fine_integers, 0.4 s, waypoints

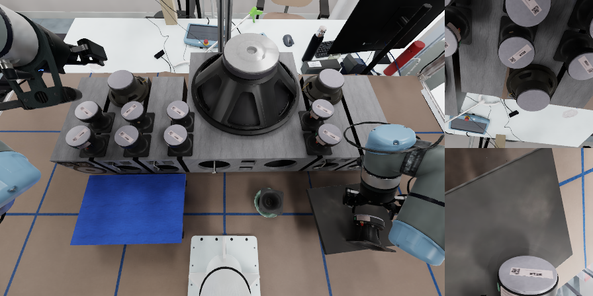R 189 -464 217, -47 -35 -81, -24 -83 50, 87. L 516 341 496, 59 16 -80, -27 96 0, 87. Camera 165 11 811, 39 -1 -92, -1 -100 1
18880,-46392,21725,25741,-4995,-5700,8732,51614,34105,49590,-3358,24710,1074,8734

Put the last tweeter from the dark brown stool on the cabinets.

15952,-48633,16251,25707,-5008,-5721,8760,51613,34094,49585,-3355,24708,1075,8760
